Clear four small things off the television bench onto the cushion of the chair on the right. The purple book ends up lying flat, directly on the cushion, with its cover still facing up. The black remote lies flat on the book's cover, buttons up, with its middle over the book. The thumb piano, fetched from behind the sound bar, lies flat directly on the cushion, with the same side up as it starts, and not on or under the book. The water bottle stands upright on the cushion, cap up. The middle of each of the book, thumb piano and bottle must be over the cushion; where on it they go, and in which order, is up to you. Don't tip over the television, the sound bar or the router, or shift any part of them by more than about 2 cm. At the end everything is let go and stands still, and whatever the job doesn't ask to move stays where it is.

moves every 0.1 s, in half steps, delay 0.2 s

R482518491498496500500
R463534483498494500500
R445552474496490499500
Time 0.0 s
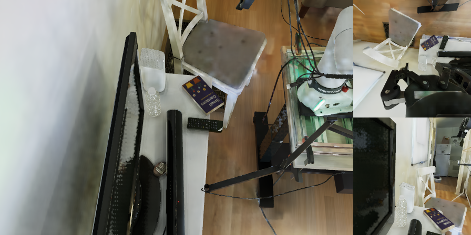C563 R554688461477595522492521402088e682617409

R432562469494490501500
R426566465494490501500
R424566465492490500500
R426566465492490500494
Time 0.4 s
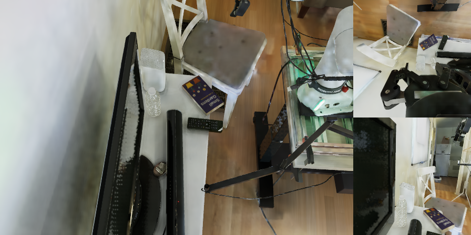C563 R548694458477595520497520402088e677614411

R424564465492492500494
R424562467492492500494
R421560468492490500500
R419558470492490500500
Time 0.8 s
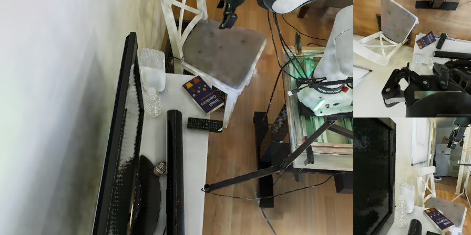C563 R539704453476596516503517402081e666610415

R417558469492490500500
R416558471492488500500
R416558473494488501500
R416560473494488501495
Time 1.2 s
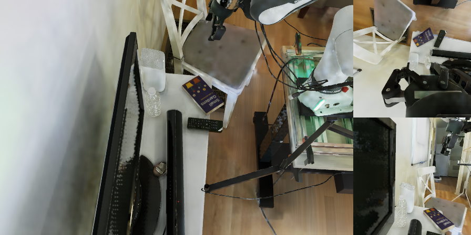C563 R530714447476596512507514401081e653607418

R416560473494488501495
R416560473494486501495
R416560475494486501500
R416560475494486501500
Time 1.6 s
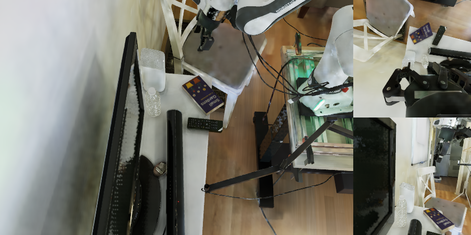C563 R521723442476597508512511401075e639606420

R416562475494488501500
R416562475494488501500
R414562475494488501500
R414562475494486501495
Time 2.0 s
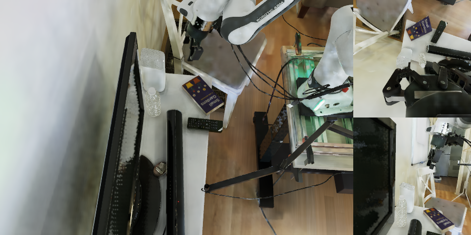C563 R511732438476597504518508402075e625608420

R412562472496486501495
R413562470496486501495
R413564468493488502500
R412564466493488502500
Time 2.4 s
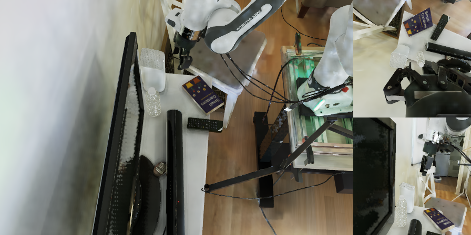C563 R502741434477597500524506403070e612613420

R415562469493488502500
R431544481495490503500
R436538484495492503500
R443530488495492503500
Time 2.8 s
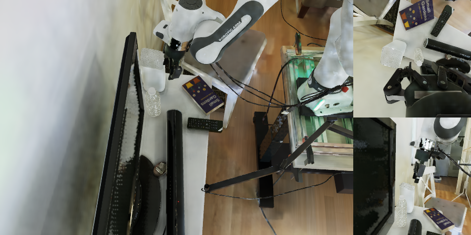C563 R493750429478597496529503404069e600618419

R448526487495492503500
R451524488495494503500
R461516490497494503500
R467514492497496503495
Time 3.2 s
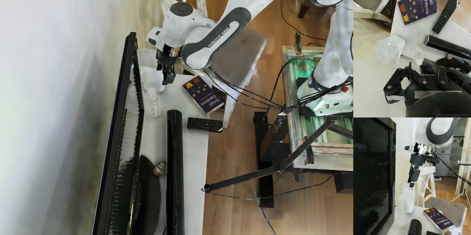C563 R487756427478597495532502405069e593623419

R469510492497496503495
R471508493495496503500
R471508493495496503500
R471510493495496503500
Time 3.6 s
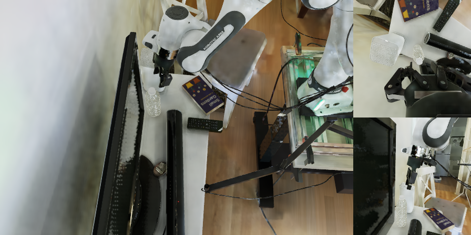C563 R484758425479597494533502406064e590626419

R471510493495496503500
R475506494
R479502495
R484498498
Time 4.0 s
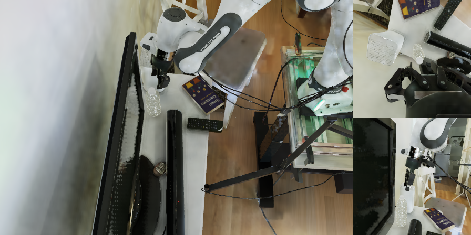C563 R482760425478597493534501406064e588627420

R486496499
R490496500
R494498501
hold
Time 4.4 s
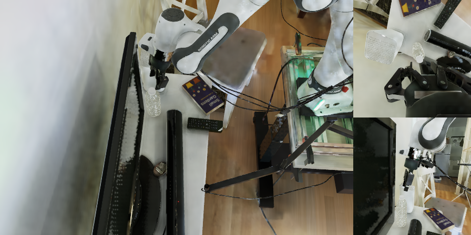C563 R480760424478597492535500406064e587628420

hold
hold
hold
hold
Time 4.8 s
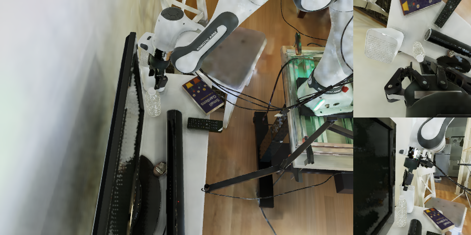C563 R480760424477597491535500406064e587629421

hold
R499514498
R497528497
R493542496
R489552495
R484556496
R482556498
R482552498501500502494
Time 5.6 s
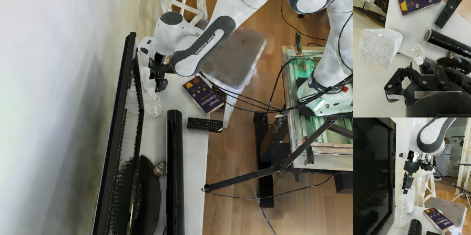C563 R480766423478597491535499406064e584631421

R482548500501500502494
R484532500501500502495
R485516501
R488504499
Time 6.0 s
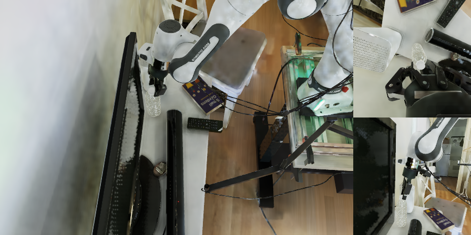C563 R479773423479597491535499406058e580636421

R492498500
R494496501501500502460
R496498501501500502460
R498498500501500502460
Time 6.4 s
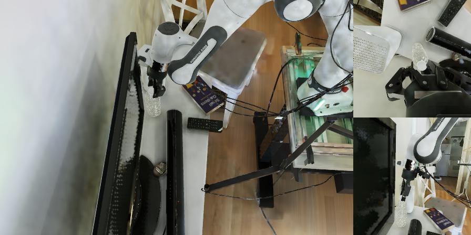C563 R478775423479597491535499406057e579638421

R498500500501500502460
R500500500502500500465
R502502499500500500471
R504502499500500500471
